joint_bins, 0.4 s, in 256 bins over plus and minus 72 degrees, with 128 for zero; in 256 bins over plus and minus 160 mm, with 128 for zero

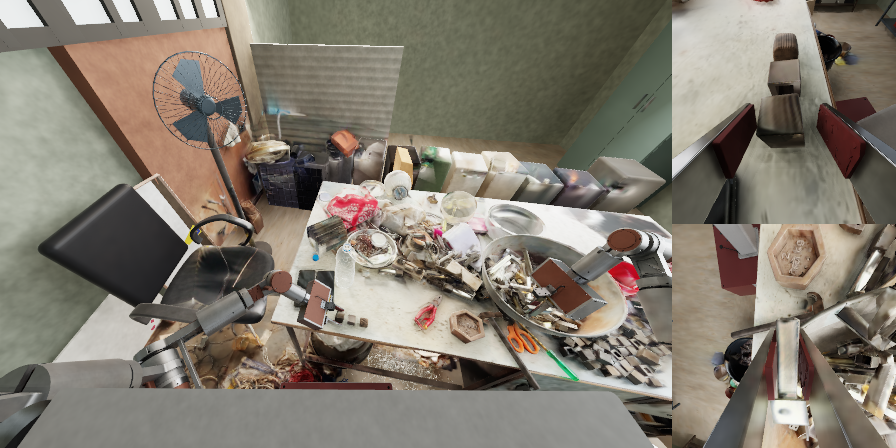R joints 126 -36 -99 -69 65 118 -92, 367 -624 180, -15 26 -95, 98 -6 -17, 13. L joints -107 -90 140 -71 -58 57 69, 404 -9 25, -13 -75 -65, -98 17 0, 50. Torso joints 224. Base. Camera 62 0 863, 71 0 -70, 1 -100 0

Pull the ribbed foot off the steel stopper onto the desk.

146 134 116 168 116 125 94 0 128 129 128 124 128 129 125 152 128 128 128 128
